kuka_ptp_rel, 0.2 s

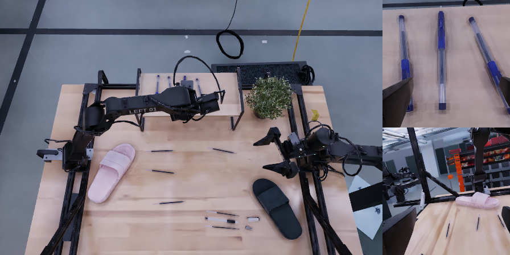R joints -6 4 0 8 -18 13, -28 -216 220, -20 98 9, 96 22 -20, 80. L joints 12 125 118 -72 -41 -73, 198 25 197, 67 -4 -74, -4 -100 2, 80. Camera -300 20 1051, 41 -1 -91, 0 -100 1

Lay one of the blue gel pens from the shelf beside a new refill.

L: PTP_REL {A1 0.09, A2 0.26, A3 -0.07, A4 0.20, A5 -0.04, A6 -0.08}
